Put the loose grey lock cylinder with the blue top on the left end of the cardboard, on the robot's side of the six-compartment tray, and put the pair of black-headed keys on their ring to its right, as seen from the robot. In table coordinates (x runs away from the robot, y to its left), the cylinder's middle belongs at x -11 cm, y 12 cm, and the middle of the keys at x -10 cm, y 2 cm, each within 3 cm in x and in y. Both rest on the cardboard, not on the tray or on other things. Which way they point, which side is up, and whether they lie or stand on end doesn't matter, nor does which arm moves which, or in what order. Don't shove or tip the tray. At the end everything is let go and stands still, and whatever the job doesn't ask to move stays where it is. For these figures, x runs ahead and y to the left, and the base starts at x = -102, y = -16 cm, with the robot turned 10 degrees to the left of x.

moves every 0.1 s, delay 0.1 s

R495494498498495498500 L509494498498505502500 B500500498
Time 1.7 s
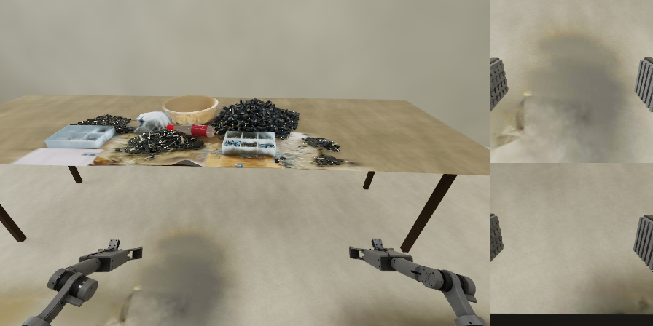C534 R604690387500568574600500500082e607636253 L387691387502567574600497500082e382635252 E500534

R492490496496490495500 L521489495496510504500
R486483495495485493496 L531481494495516507495
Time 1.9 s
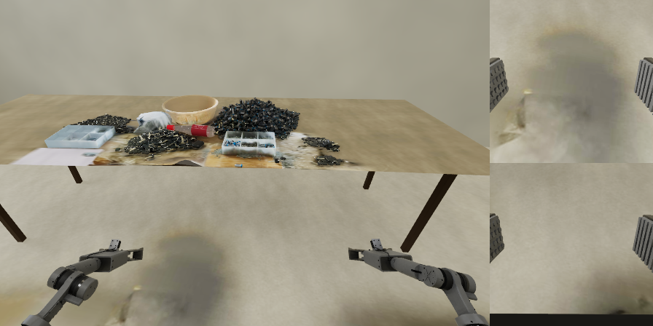C534 R602688386497570571600497507082e610635254 L390689386505570572600501493082e379635254 E500534

R481478494494482492500 L538477491494519508495e466490520
R477471494494481491495 L546470491494520508494e471489527
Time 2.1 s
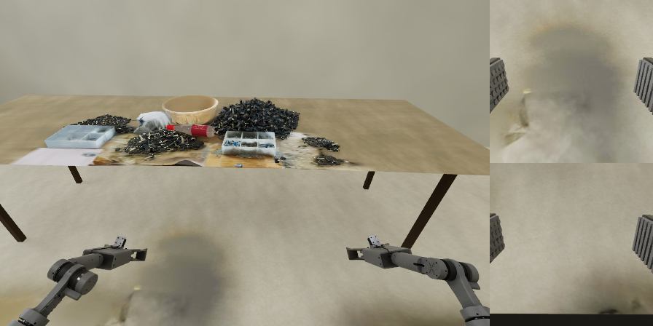C534 R597684384491574567597492521078e615633258 L398684384510573567598506479078e374633258 E500534

R475469493494482491500 L550469489494520509500
R472467494494481491500 L555465489494521508500
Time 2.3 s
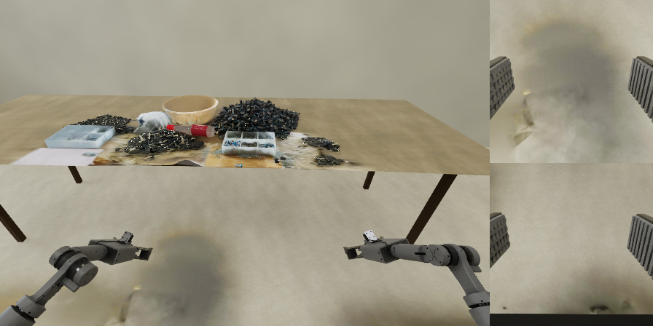C534 R591678382487578561593488535077e620631264 L407679381514578561593512464076e370631265 E500534

R472467494494481491500 L556465488494521508500
R472466494494481491500 L554464490495520508500
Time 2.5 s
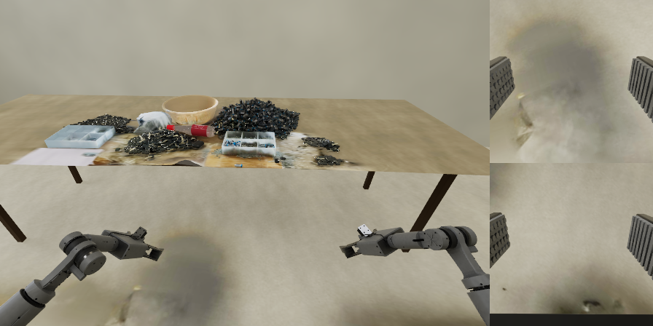C534 R584671380484582554586484549077e623628272 L419672378518582554585514449076e371629273 E500534

R472467495494481492500 L554466489494520508500
R472467494494481492494 L554466489494520508494
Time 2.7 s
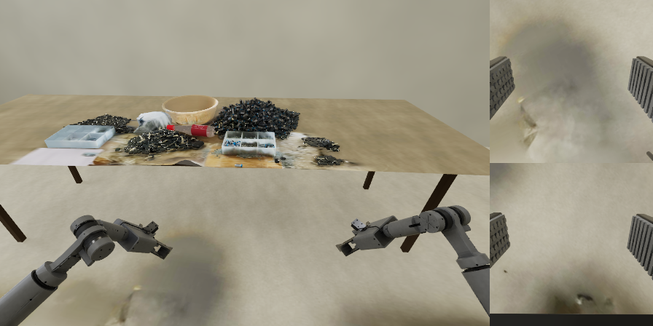C534 R578665378482586547576482562077e625624282 L430666375520586547575517436076e374627284 E500534

R471466495495481492494 L554464490495520508494
R470466495494480492494 L555464488494520508494
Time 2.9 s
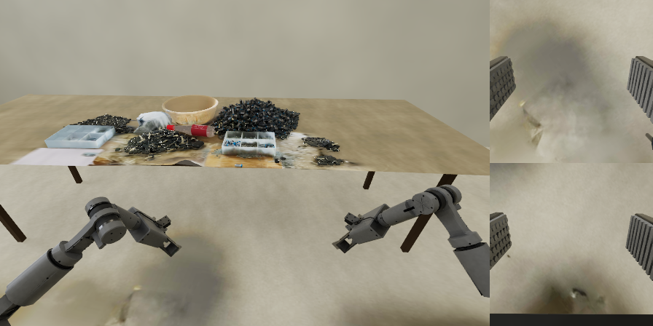C534 R571658376480589540565481574069e625619292 L440658373521589540564519425070e380622295 E500534

R470466494494481491500e490467552 L556464488494521508500
R470465494494481491500e486465550 L555464489494521508500
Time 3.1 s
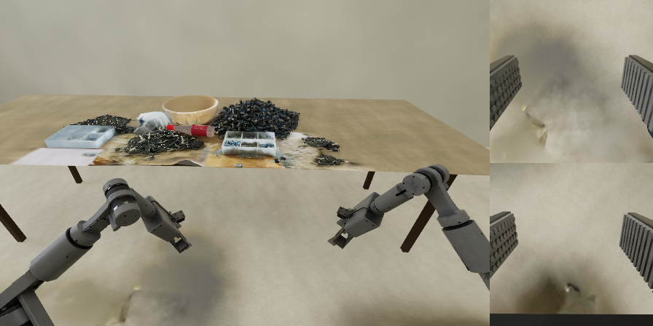C534 R564651374481593533552481583068e623612303 L451651370521592532551518416069e388617306 E500534

R470464496494481492500 L553465488494520508500e542459546
R470466495494481492500 L554464487495520509500e544454542
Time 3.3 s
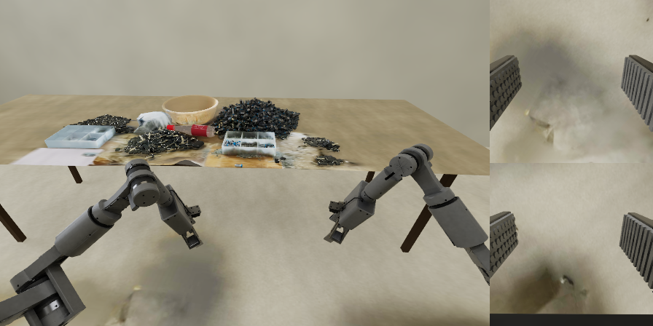C534 R559644372484595525538483591068e619605313 L463645367520595524536516408069e397608316 E500534

R469466494494481492500 L552464488495521509500
R468466493494481493495 L553465487494521509495
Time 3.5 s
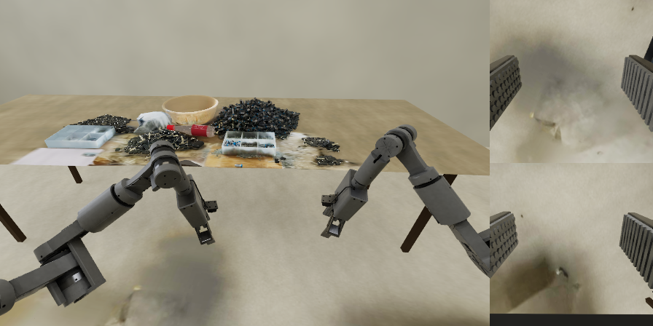C534 R553638371487598518523486596068e612597321 L473638365516597517520514403069e407599323 E500534

R467466492494480493495 L553465487494520509495
R472471493493480492495 L546469488494520509494e547441517
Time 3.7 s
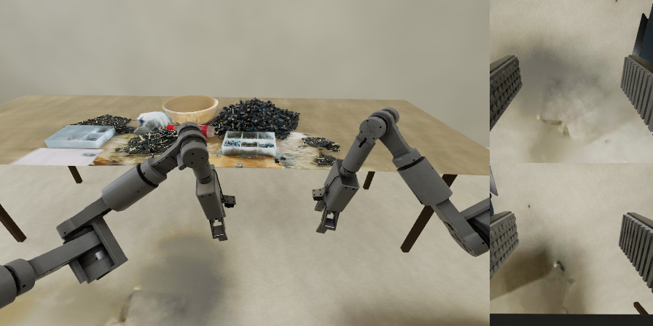C534 R547631369491599511508489599063e605590328 L484631362512599510505509401064e419588328 E500534

R477475495493481492500 L537474490494520509500e541442511
R483481496495485493500 L526479494496517508500
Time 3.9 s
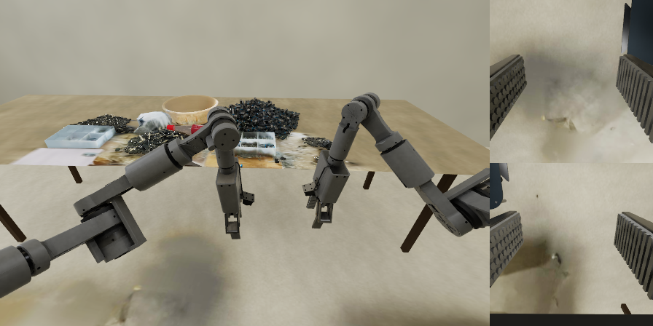C534 R542626368496600505493495600062e598583332 L492627360506600503488503401063e428577330 E500534

R487487497496488495500 L520484493497513506500
R493493498497493498500 L511492495498507503500
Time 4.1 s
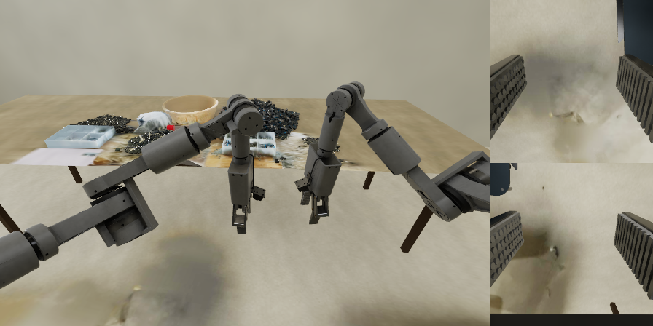C534 R539623367500600501483499599062e593578335 L496623359501600500479500402063e434569330 E500534

R498498500 L503498497e502492501
L500500497e499496502
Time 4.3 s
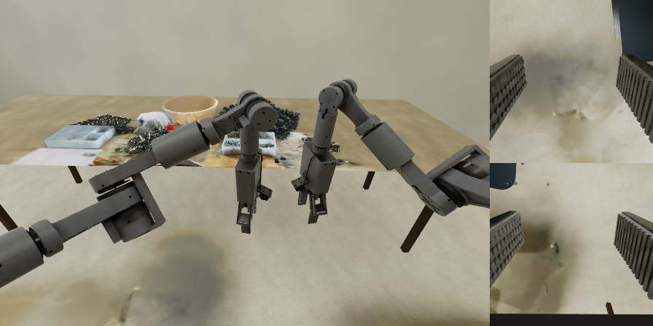C534 R538622367500600501481499598062e592577335 L497623358501600499477500403063e436567330 E500534

hold
L500500498
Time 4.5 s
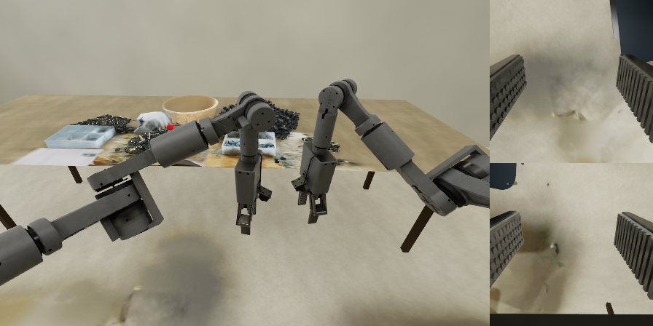C534 R538622367500600501481499598062e592577335 L497623358501600499477499403063e435567330 E500534

L501500497
L501500497
L500500498
L500499498
L500499497
L500500497
L500500497
L500500497
L501500498
L500500498
L500500497
L500500497
L500500497
L501500497
L500500498
L500500498
L500500497
L500500497
L500500498
L500499497
L500499497 B505501500
L501500498 B510501500
L500500498 B514501500
